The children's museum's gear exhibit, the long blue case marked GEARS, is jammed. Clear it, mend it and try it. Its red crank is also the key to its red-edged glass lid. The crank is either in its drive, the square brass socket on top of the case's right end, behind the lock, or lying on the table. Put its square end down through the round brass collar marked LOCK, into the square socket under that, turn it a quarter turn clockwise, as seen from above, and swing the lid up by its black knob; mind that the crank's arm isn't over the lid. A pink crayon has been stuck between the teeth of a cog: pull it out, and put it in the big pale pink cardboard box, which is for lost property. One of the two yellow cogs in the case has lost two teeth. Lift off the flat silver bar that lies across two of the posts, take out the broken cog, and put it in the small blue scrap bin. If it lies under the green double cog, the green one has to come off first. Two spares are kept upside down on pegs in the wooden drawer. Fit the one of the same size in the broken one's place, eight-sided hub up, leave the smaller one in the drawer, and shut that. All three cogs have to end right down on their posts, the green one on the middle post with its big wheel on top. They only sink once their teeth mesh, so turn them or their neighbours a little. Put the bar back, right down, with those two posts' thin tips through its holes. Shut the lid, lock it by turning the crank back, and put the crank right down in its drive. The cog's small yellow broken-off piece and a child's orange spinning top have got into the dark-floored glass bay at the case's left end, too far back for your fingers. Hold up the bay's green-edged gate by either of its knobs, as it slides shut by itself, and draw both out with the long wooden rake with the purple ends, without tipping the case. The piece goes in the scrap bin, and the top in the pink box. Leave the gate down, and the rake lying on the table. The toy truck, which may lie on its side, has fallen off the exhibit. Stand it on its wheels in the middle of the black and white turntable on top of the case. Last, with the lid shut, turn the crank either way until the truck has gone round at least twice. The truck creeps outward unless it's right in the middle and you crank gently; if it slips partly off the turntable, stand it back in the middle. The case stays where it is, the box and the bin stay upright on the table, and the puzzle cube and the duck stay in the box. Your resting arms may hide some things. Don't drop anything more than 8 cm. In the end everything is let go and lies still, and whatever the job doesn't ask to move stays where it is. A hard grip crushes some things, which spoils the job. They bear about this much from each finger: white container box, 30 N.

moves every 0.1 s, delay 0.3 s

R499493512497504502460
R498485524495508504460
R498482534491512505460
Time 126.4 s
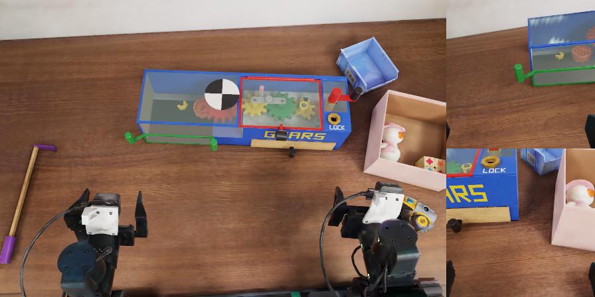C568 R570693298505546589600504492100 L443683295497529596599513499099

R500477539491516506473
R502479531495515505485
R502481531494516505500
R502480534492517506500
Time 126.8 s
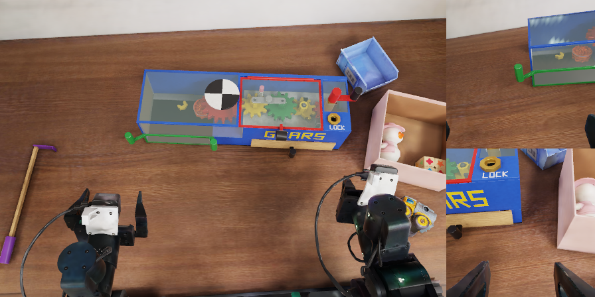C568 R568691306508556583599505487042 L443683295497529596599513499099

R501477542490518506500
R501478543491519507500
R502479533497515506500
R503477534497516506500
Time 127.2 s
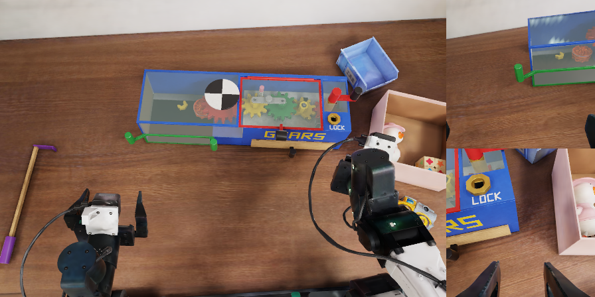C568 R568689316517569571596504472033 L443683295497529596599513499099

R505479535494517505500
R504481533497515504500
R501483534497515506500
R498485535493515508500
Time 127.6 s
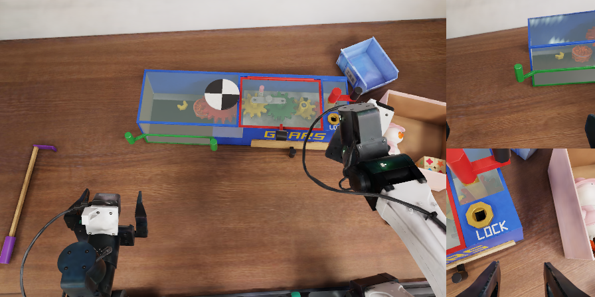C568 R567686327523579557591504458033 L443683295497529596599513499099

R498487534496512507500
R497491534496513507500
R498493529495512506500
R497494533496512506500
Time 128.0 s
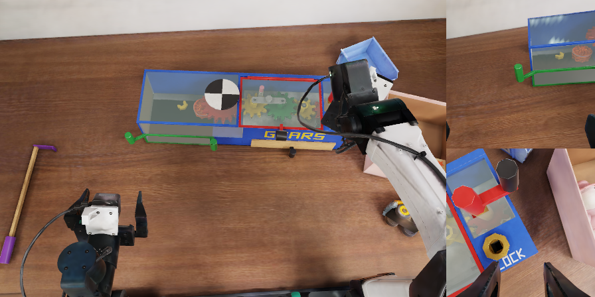C568 R565682339526586544584503445033 L443683295497529596599513499099

R499496523498510504500
R499495520499508503500
R500494517499507503500
R499495518499507502500
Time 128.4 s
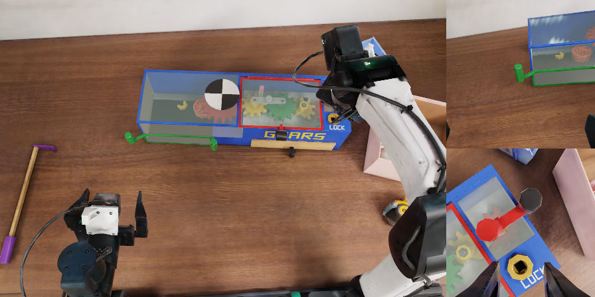C568 R564682347526590534578501437033 L443683295497529596599513499099

R500497516498506502500
R500497515499505502500
R500497514499505502500
R501497512499505501500
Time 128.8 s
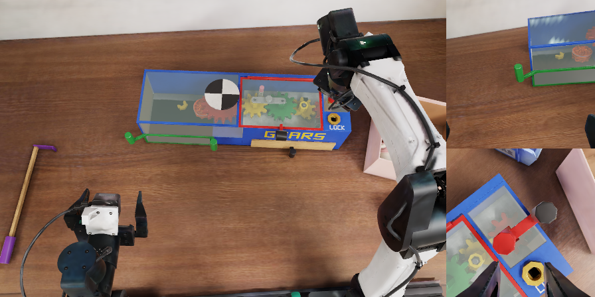C568 R563681351526592529575499433033 L443683295497529596599513499099

R501498513499505501500
R501499510500504501500
R502499508501503501500
R503499504
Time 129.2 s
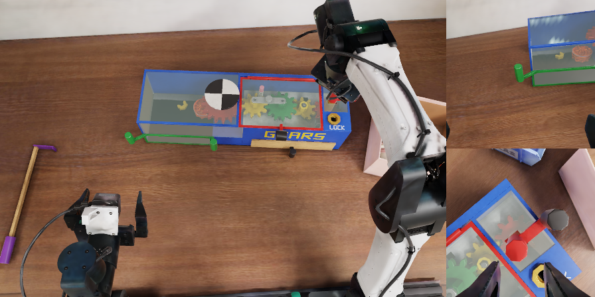C568 R562680354526593525573498431033 L443683295497529596599513499099

R503498504
R503499503
R503499503
R503500503
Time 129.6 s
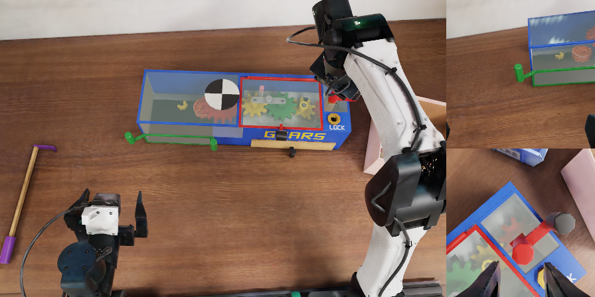C568 R562680355526593525572499431033 L443683295497529596599513499099

R502500502
hold
hold
hold
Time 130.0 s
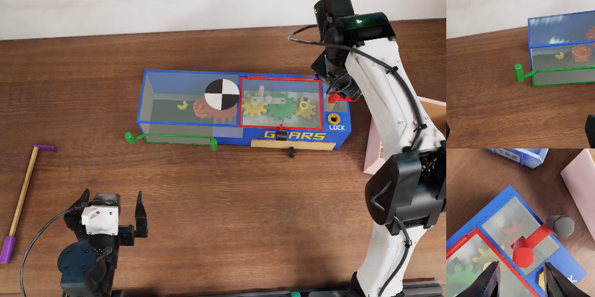C568 R562680355526593526571500430033 L443683295497529596599513499099

R499510499499502499500
R498517499499503498500
R497523498499504497500
R498520496498503497500
R499517495499502497500
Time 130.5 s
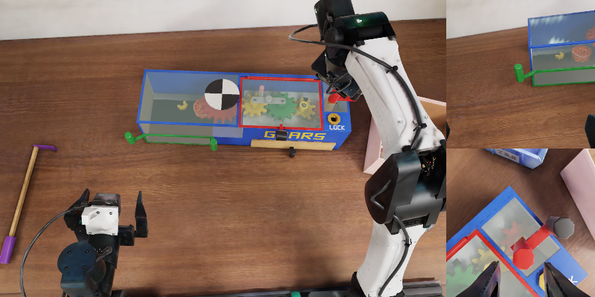C568 R562680356526593526570500428033 L443683295497529596599513499099

R498514496501501498500
R498514495
R498510495
R499507497500499499500
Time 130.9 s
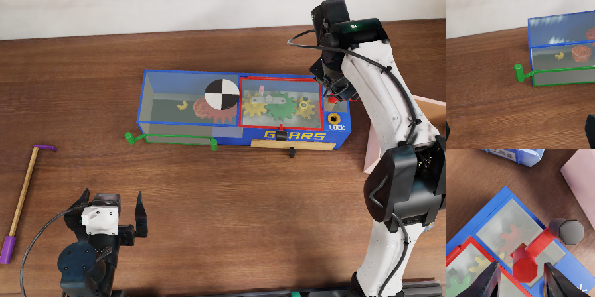C568 R563685356527593524567500426033 L443683295497529596599513499099

R499506497
R499507497
R499509497499499500500
R499507496
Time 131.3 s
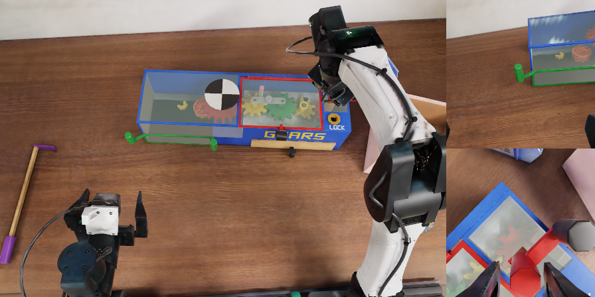C568 R563689356528593524566500425033 L443683295497529596599513499099

R498506497
R497506496
R497505496
R497505496
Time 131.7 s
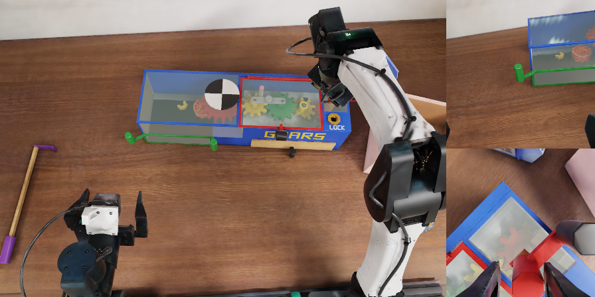C568 R563690356528593524566500425033 L443683295497529596599513499099

R497505496
R498503497
R499501498
hold
R499498499
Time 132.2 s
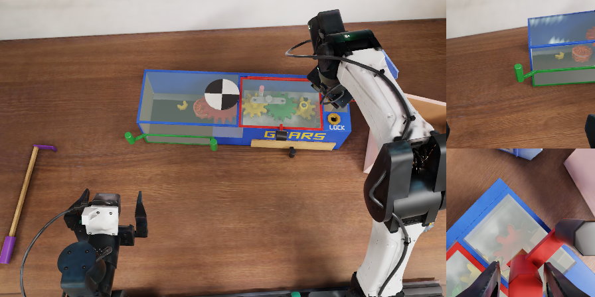C568 R563692356528593523566499425033 L443683295497529596599513499099

R499497500
R499497500
R500497500
R499497500
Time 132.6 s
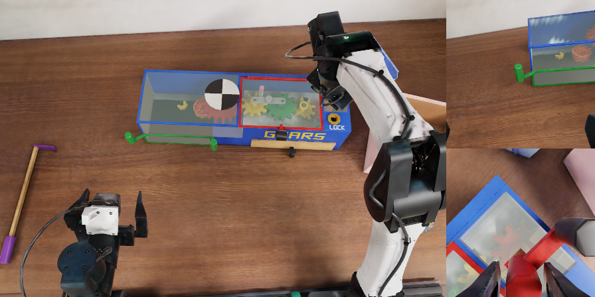C568 R563692355528593523567499426033 L443683295497529596599513499099

R499497500
R500497500
R500497500
R500497500
R499497500
R499497500
R499497501
R500498501
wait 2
R500499500500500500475
R500499501500500500475
R499500501500500500489
R500502501500501500490
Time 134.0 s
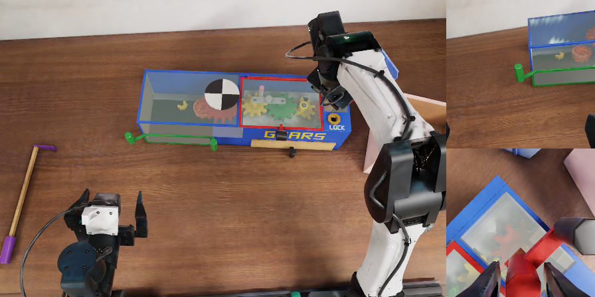C568 R563692355528593523567499426027 L443683295497529596599513499099

R500502501500501500490
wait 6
R500498501501500498490
R500494500503500497490
R500484501504500497490
R500474502504500497490
R500475503503500498490
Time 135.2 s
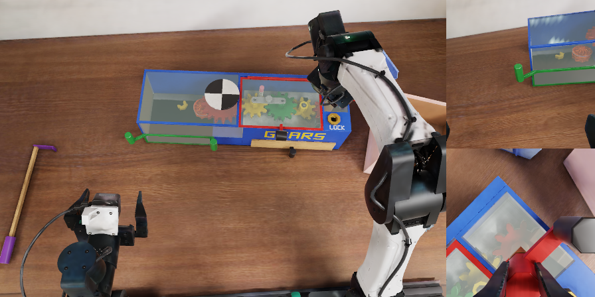C568 R563691355528593524567499425020 L443683295497529596599513499099

R500480504502500498490
R500481502
R501478499
R502485499
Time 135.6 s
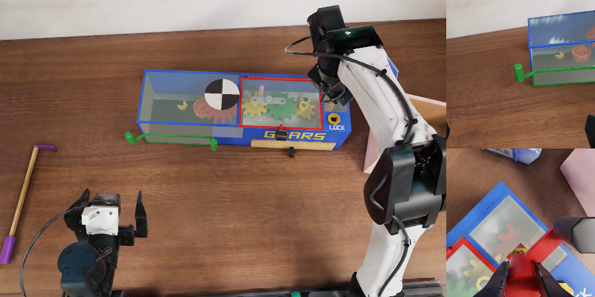C568 R563687356529592525567499426020 L443683295497529596599513499099

R502492500
R502498500
R502498499
R502498499
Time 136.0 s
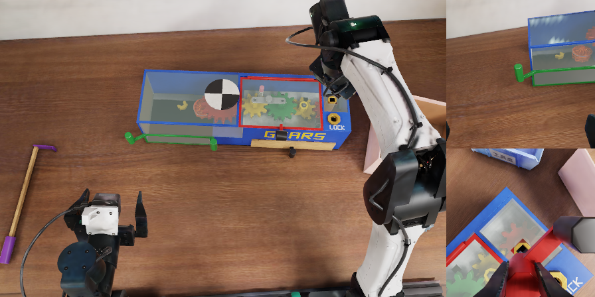C568 R562681356529592526567500426020 L443683295497529596599513499099

R502498499
R501498500
hold
hold
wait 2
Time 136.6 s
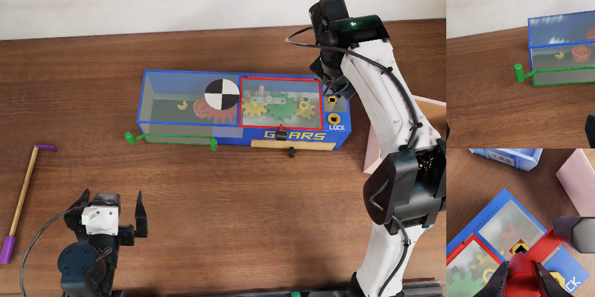C568 R563681355530592526567499426020 L443683295497529596599513499099

hold
R503499497501494502490
R505496494502488503490
R505494490501481502490
R504488487500476502490
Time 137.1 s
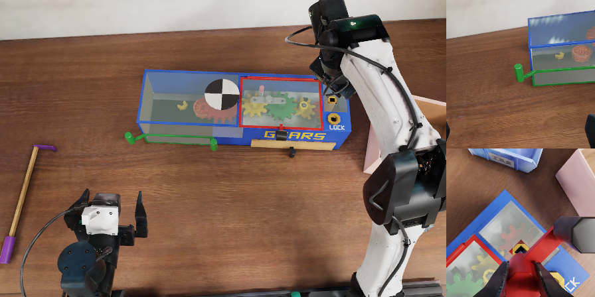C568 R563681356530592526567499426020 L443683295497529596599513499099

R504486488501474501490
R502489488500472500490
R501492487499471500490
R501493488500471500490
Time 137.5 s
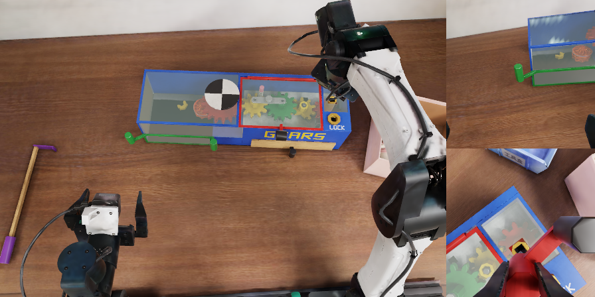C568 R563679354524591534580501440020 L443683295497529596599513499099

R501492488500471500490
R500492488500470500490
R499492489501470500490
R498494489501470500490
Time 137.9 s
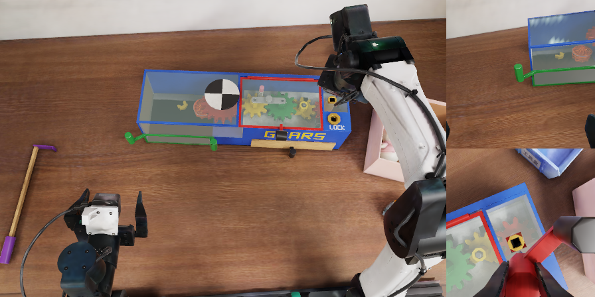C568 R563678352516591538593500462020 L443683295497529596599513499099

R498495488501470500490
R497496489502470500490
R497497489502470501490
R496498488502470501490
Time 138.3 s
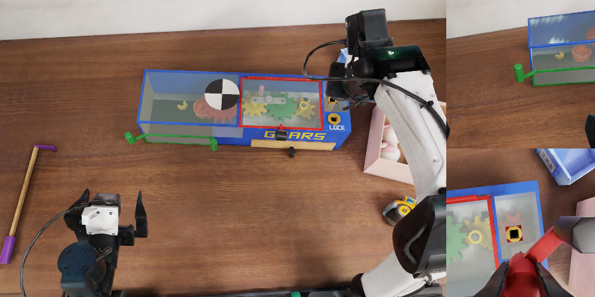C568 R563676350507591541599498488020 L443683295497529596599513499099

R496499488502470501490
R495499488502469501490
R495500486502469502490
R494501483501470502490
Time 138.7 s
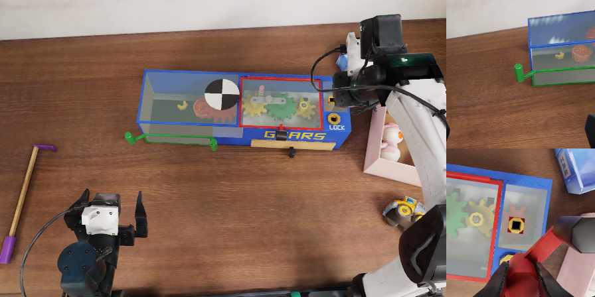C568 R563677348499591541599497511020 L443683295497529596599513499099

R494500485501477503490
R494502488500480503490
R495504490500483503490
R496506491499483504490
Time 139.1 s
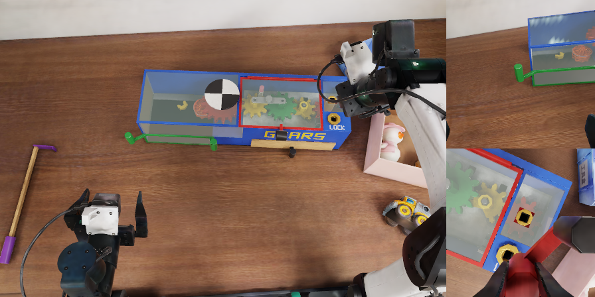C568 R563678345488592538592496539020 L443683295497529596599513499099

R496509491499484504490
R495506493500481503490
R493504495501478501490
R493504496500482501490
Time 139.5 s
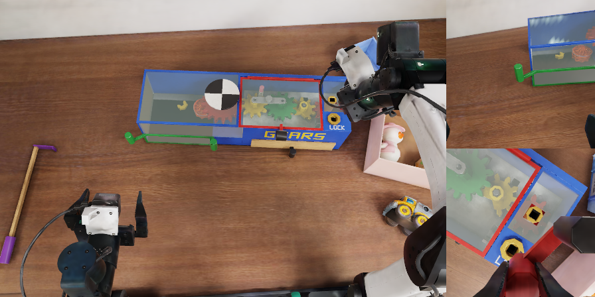C568 R562678343483592536586496550020 L443683295497529596599513499099

R495503499501488502490
R496500501501493504490
R497499501501495504490
R497499501501496504490
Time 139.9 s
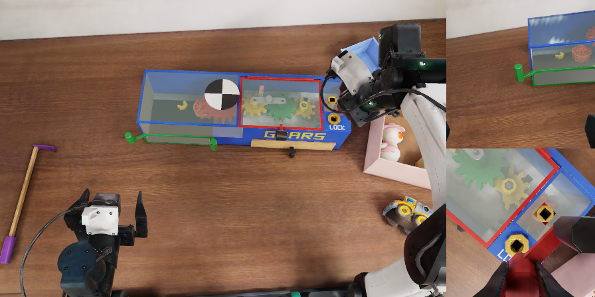C568 R562679342480592533577494564020 L443683295497529596599513499099

R498500501501497504490
R498500501500498504490
R499500501500499503490
R499500501
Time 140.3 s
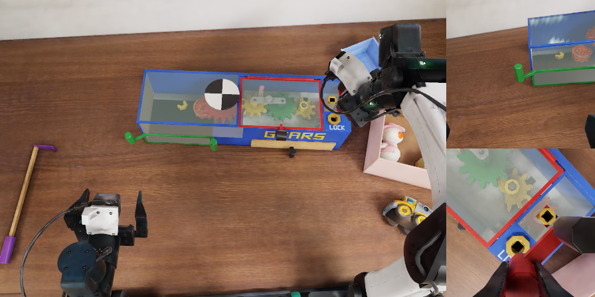C568 R561679342478592533574495567020 L443683295497529596599513499099

hold
hold
hold
hold
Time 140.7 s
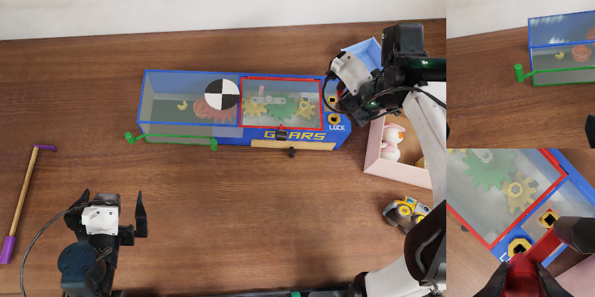C568 R561679342475591532574497567020 L443683295497529596599513499099

R500504500500502499490
R499508500500502498490
R499509500500503498490
R499513496498503497490
R499516494498504497490
R498516495498504496490
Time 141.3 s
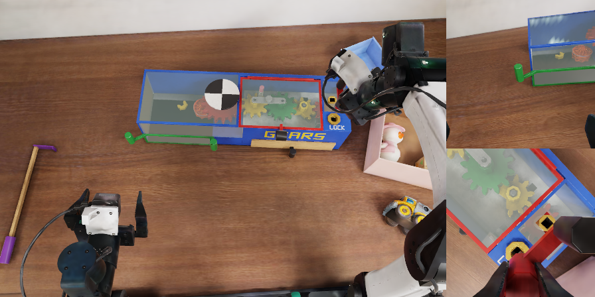C568 R561679343475590535574495567020 L443683295497529596599513499099

R496516494498504496490
R495512494498503497490
R497509493498502497490
R498506494499502498490
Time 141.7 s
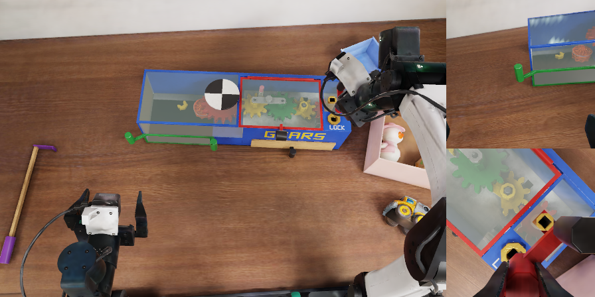C568 R561682344478591535576494565020 L443683295497529596599513499099

R497506494
R497505494
R497504494
R497501495
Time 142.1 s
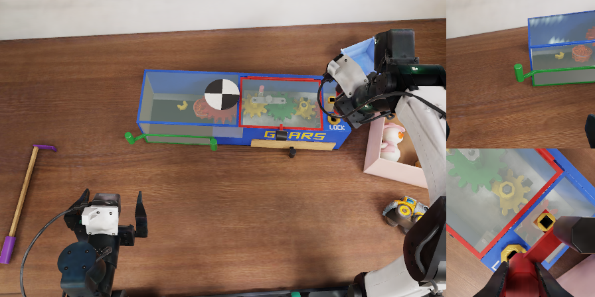C568 R561684344479591535577493564020 L443683295497529596599513499099

R499498497
R500496499
R500496500
hold
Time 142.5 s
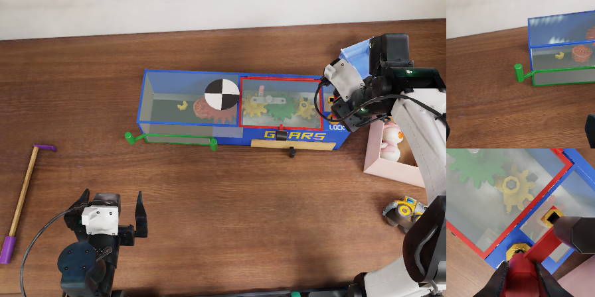C568 R560686342480592533577494564020 L443683295497529596599513499099

hold
hold
hold
R500504500499499500490
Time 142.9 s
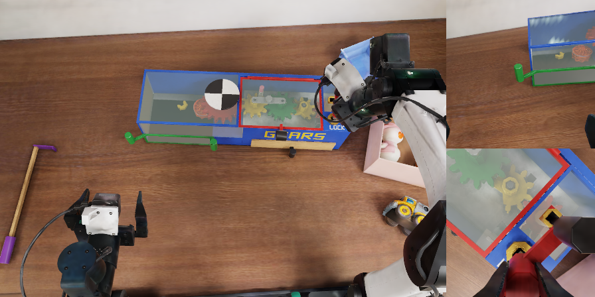C568 R560685342481592534577493563020 L443683295497529596599513499099

R500507500498499500490
R500510500497500500490
R500513500496500500490
R500515500495499500490
R500518501495499500490
R500520501495500500490
R500522501495500500490
R500520500495499500490
R500517500495499500490
R500515500496500500490
R500513500496500500490
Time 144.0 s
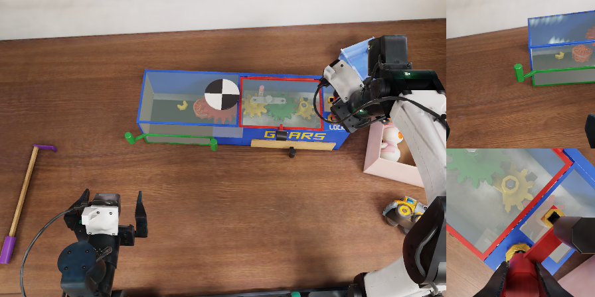C568 R560687342481592533577493563020 L443683295497529596599513499099

R500513500496499500490
R500512500496499500490
R500510500
R500506500
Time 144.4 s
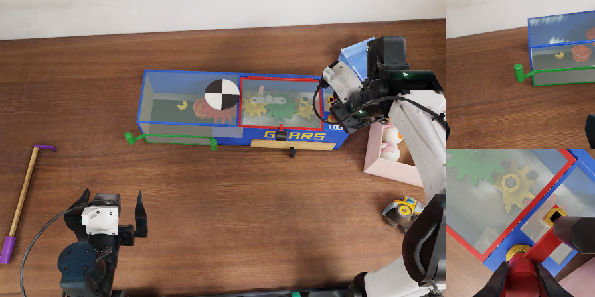C568 R560688342481593532577494563020 L443683295497529596599513499099

R500503499
hold
hold
hold
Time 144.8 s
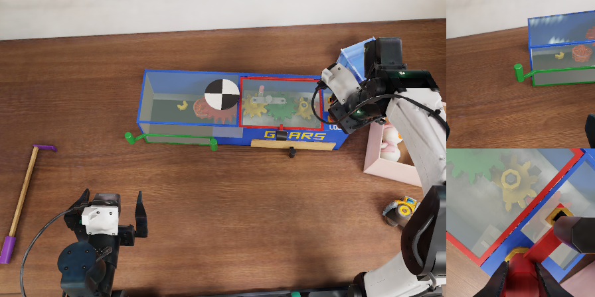C568 R560691342481593530577495563020 L443683295497529596599513499099

R498495502503506499490
R496489504506513498490
R497490503505521499490
R498491503505525500490
R498492503505527500490
R498494503505528501490
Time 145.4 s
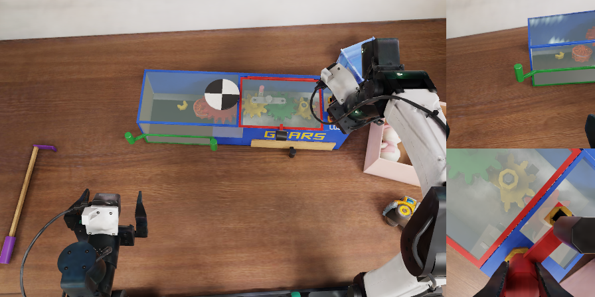C568 R560691343484594531581494559020 L443683295497529596599513499099

R498499504504529500490
R498504503503530500490
R498505505503530501490
R498506507503529501490
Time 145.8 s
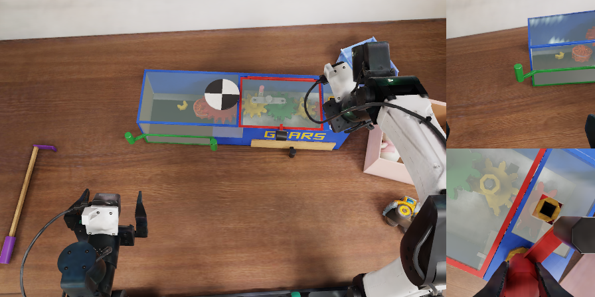C568 R561691343493593535593493536020 L443683295497529596599513499099

R498505507502529501490
R498503508502530501490
R498503508502530501490
R498503508503530501490
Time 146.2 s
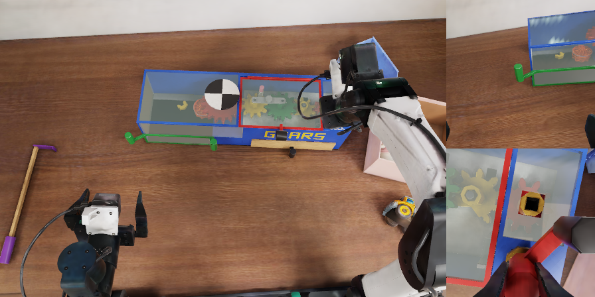C568 R561691343505593537600493505020 L443683295497529596599513499099

R498503508504530501490
R498503508504530501490
R498502508504530501490
R498501508504530501490
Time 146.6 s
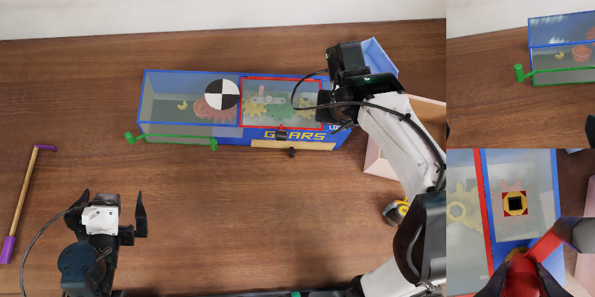C568 R561691343515593534597492477020 L443683295497529596599513499099

R498500508504530501490
R498498508505529501490
R498497507505529501490
R498496507505529501490
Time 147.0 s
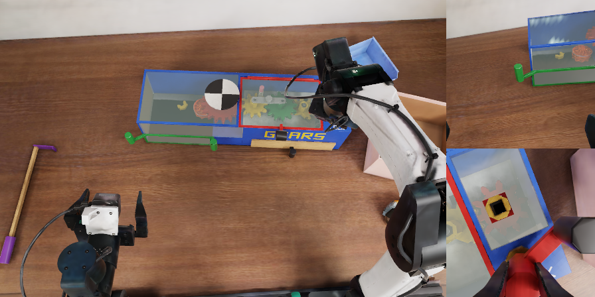C568 R561691343524593529588492453020 L443683295497529596599513499099

R499497506504526502490
R500499504503522502490
R501501502502519502490
R502501502502516502490
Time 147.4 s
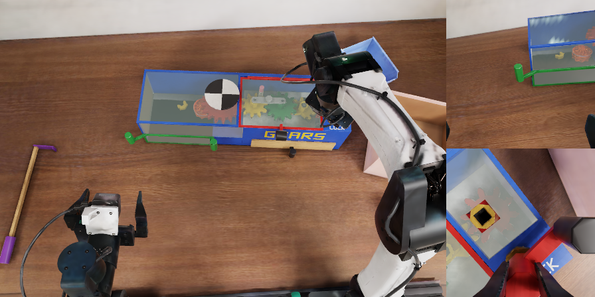C568 R562691343531593520569492428020 L443683295497529596599513499099

R501501502503513502490
R501501502503511501490
R502501502503510501490
R502501502503510501490
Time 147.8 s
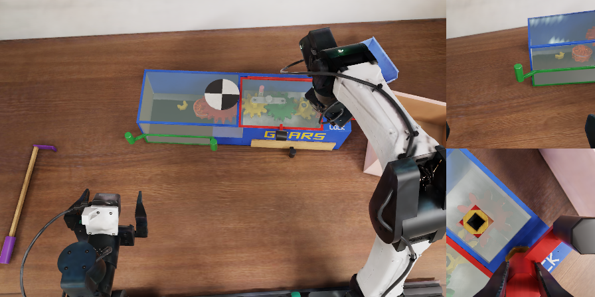C568 R562691343532593516563491423020 L443683295497529596599513499099

R502501502503510501490
R502501502503509501490
R501501502503508501490
R501501502503507501490
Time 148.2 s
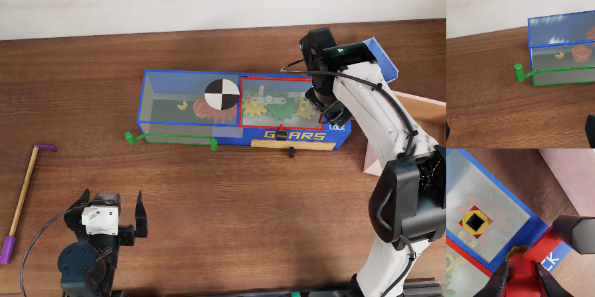C568 R562691343532593515562491422020 L443683295497529596599513499099

R501502501502505500490
R501501501502504500490
R501501501501504500490
R501501501501503500514
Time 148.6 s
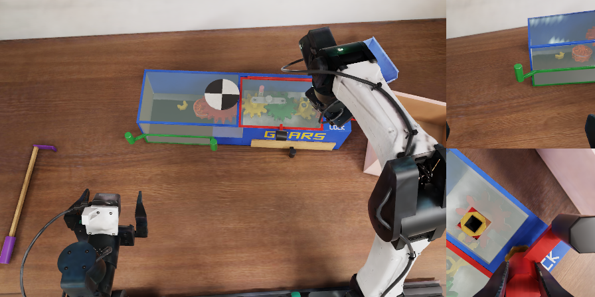C568 R562691342532593515559492419020 L443683295497529596599513499099

R501501502501503500514
R501501502501501500510
R501496502501497499500
R501494502501496499500
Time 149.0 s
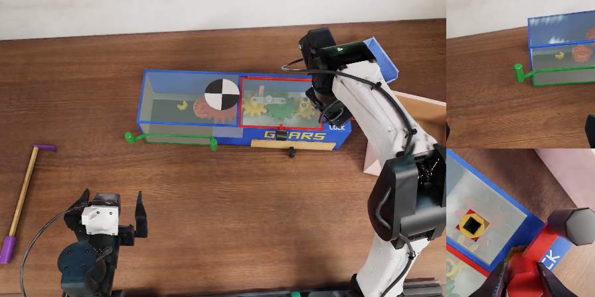C568 R562692342533593514555493417028 L443683295497529596599513499099

R501494501501496499500
R501495501501496499500
R501495500501497499500
R501495500
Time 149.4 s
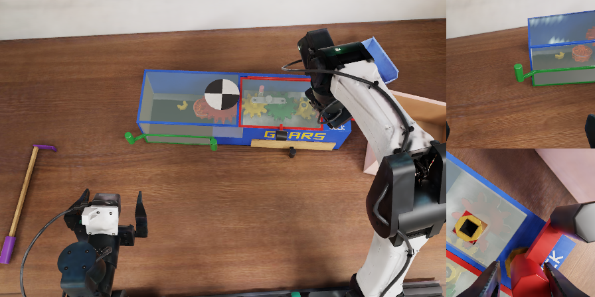C568 R562693343533594513553493415033 L443683295497529596599513499099

R502495500
R502495500
R501495499
R501496500
